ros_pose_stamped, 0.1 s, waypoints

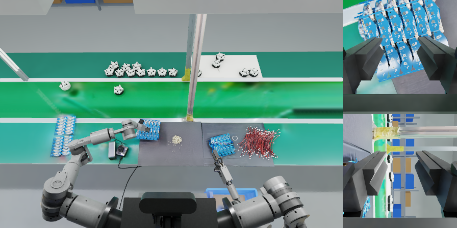R 388 -290 134, 94 34 0, 0 1 100, 35. L 575 204 138, 35 -14 -93, -35 -94 1, 43. Camera -80 -19 1463, 51 2 -86, 1 -100 -1
right_pose: {position: {x: 0.3879, y: -0.2903, z: 0.1339}, orientation: {x: 0.404, y: 0.581, z: 0.578, w: 0.406}}
right_gripper: {position: 0.0351}
left_pose: {position: {x: 0.5749, y: 0.2040, z: 0.1380}, orientation: {x: 0.966, y: -0.173, z: 0.188, w: 0.037}}
left_gripper: {position: 0.0433}

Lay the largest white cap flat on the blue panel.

finished: true
